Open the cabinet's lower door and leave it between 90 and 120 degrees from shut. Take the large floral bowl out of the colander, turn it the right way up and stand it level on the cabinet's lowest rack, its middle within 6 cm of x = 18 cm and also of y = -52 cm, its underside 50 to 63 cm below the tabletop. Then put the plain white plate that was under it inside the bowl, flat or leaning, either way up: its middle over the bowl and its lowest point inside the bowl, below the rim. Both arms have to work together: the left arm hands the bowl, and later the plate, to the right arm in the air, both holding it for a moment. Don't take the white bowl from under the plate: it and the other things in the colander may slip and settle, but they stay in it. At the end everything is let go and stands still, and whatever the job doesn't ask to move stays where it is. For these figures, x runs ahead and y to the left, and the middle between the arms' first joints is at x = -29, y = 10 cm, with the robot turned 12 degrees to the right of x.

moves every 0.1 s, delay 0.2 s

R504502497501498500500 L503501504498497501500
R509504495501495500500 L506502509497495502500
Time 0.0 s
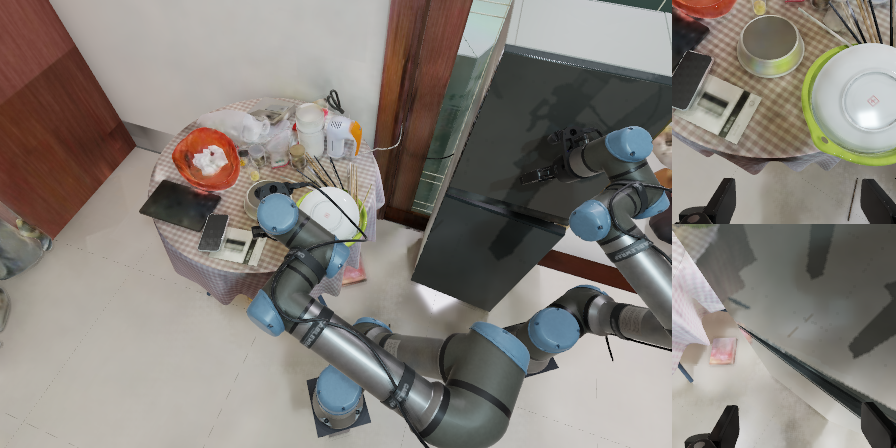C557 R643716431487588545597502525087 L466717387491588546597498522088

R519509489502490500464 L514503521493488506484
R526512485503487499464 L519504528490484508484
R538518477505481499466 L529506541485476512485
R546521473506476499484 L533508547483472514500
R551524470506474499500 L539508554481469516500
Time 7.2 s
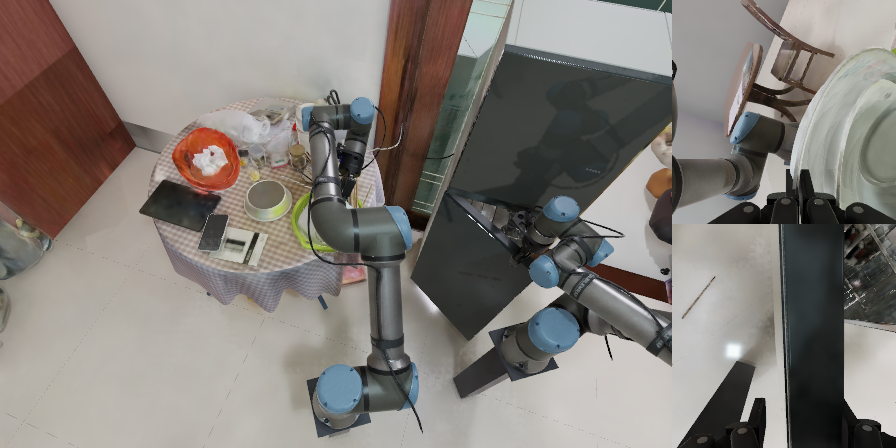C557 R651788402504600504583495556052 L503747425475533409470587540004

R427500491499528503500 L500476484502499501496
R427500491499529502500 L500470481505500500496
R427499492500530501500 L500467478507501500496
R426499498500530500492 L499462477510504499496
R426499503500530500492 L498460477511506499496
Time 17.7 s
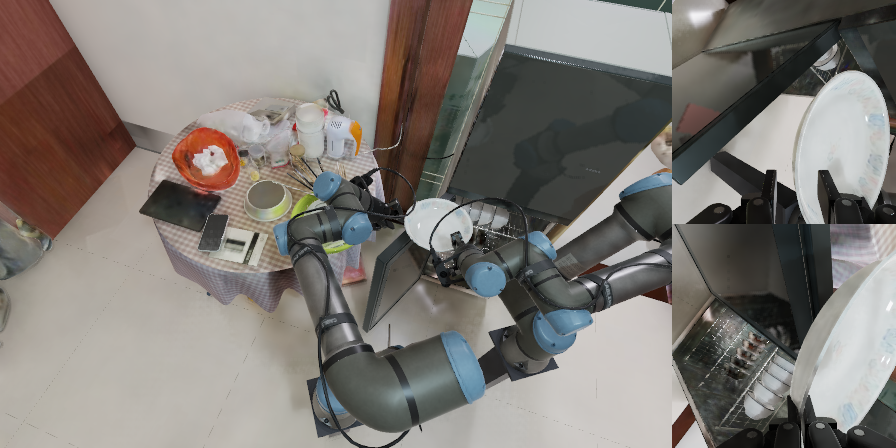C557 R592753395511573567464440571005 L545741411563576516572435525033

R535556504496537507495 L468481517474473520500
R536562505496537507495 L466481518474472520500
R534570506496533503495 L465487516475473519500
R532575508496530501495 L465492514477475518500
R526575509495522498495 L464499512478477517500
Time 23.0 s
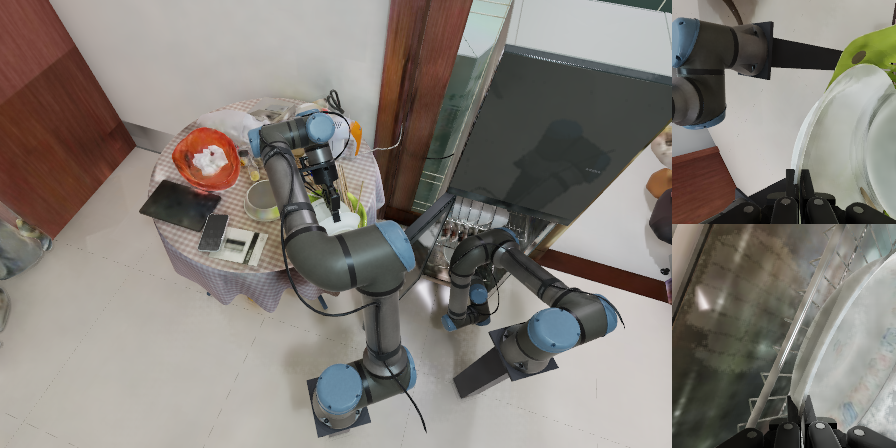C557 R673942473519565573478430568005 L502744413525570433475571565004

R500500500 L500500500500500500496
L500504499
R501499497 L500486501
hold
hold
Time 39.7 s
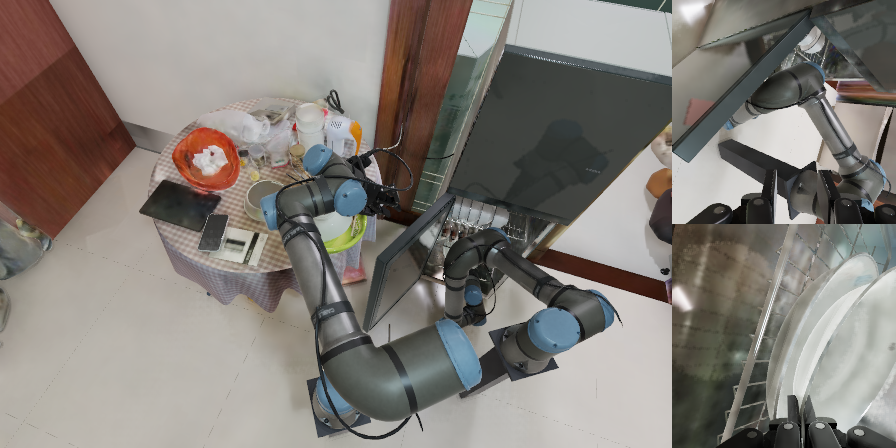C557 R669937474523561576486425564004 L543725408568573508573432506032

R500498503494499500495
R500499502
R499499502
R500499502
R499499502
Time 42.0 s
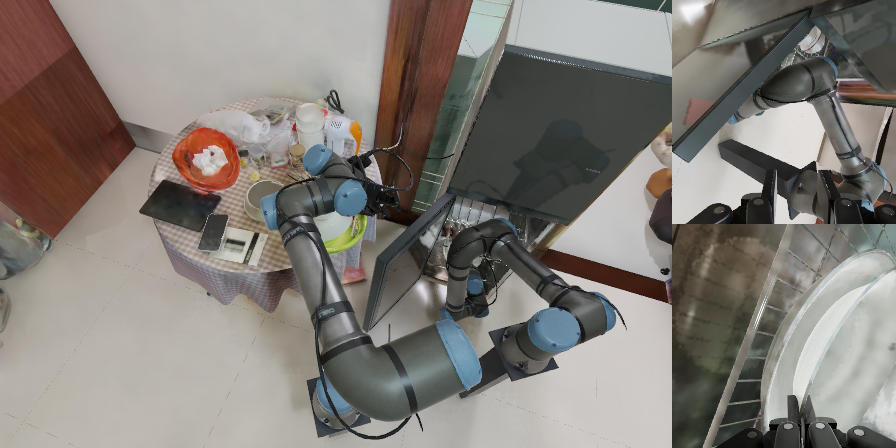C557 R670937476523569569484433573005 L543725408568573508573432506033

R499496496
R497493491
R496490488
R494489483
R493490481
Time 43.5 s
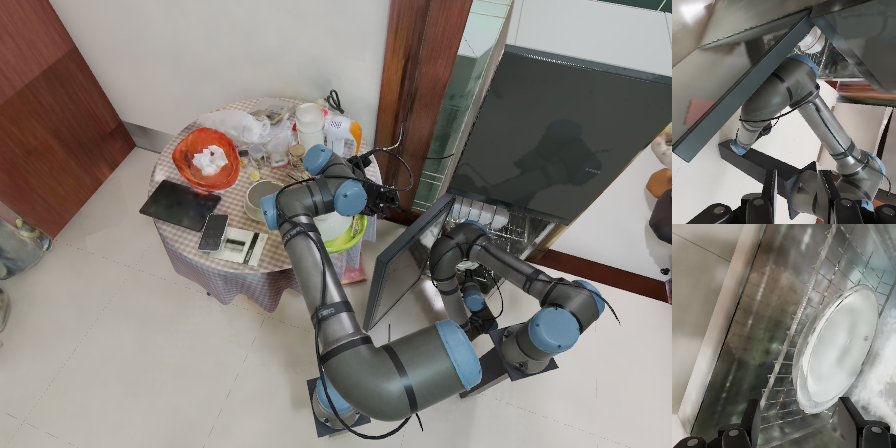C557 R661924452523569569484433572060 L543725408568573508573432506033

R502501498
R501501498
R501501498
R501501498
R501501498
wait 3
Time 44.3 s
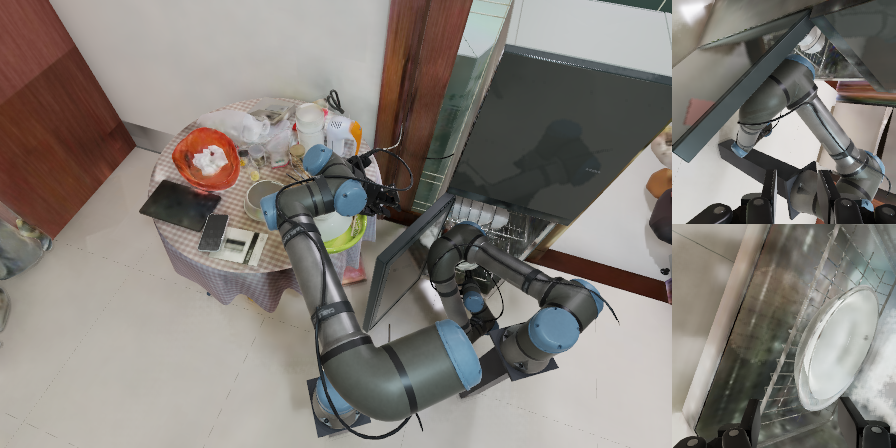C557 R661924451523569569484433573060 L543725408568573508573432506033

hold
hold
hold
hold
hold
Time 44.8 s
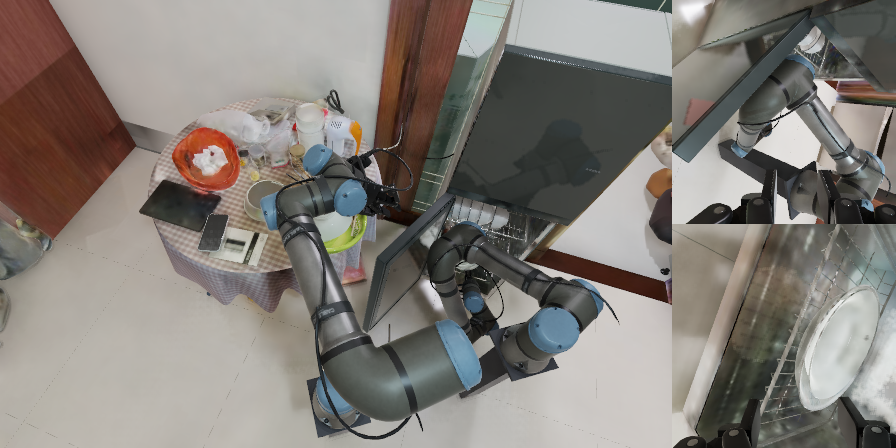C557 R661924450523569569483433573060 L543725408568573508573432506033

hold
hold
hold
hold
hold
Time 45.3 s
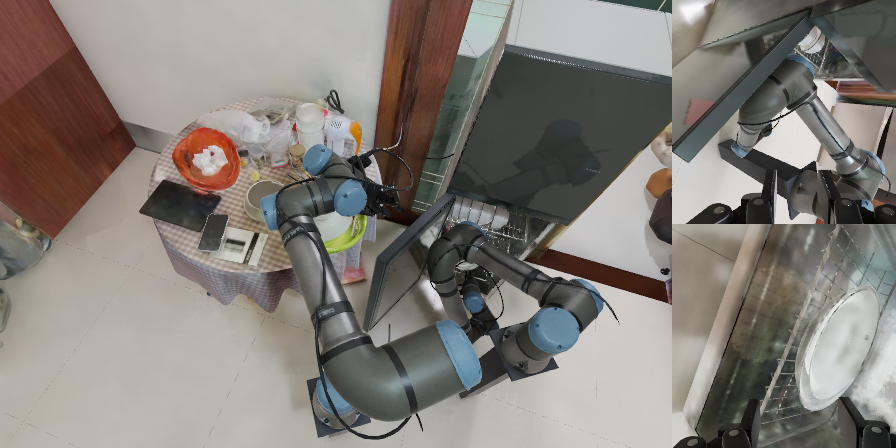C557 R661924450523569569483433573060 L543725408568573508573432506033

hold
hold
hold
hold
hold
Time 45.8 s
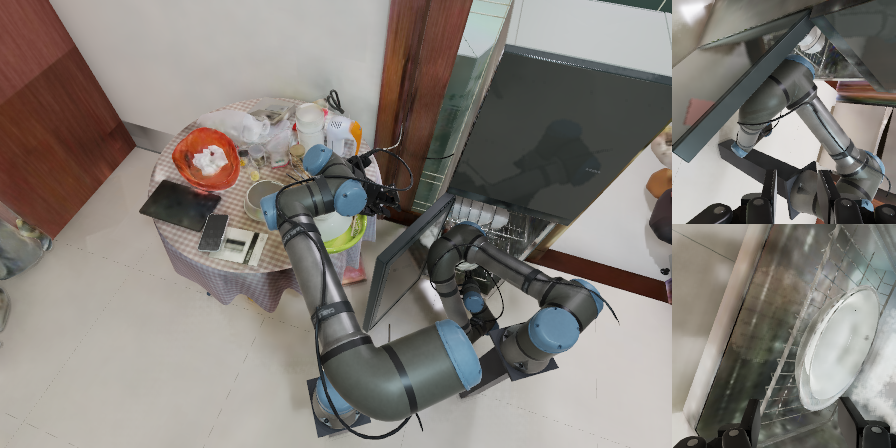C557 R661924450523569569483433573060 L543725408568573508573432506033

done
